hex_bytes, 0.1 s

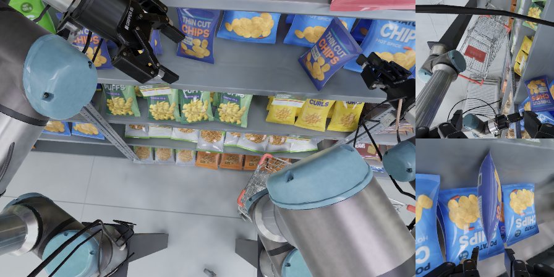R 414 655 428, -41 23 88, -89 -31 -34, 38. L -52 426 279, 69 71 -14, 9 11 99, 81. Camera 840, 0 95 31, 100 0 0

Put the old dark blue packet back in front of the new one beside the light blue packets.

81580A8448047FB7F090780080080080080080012E
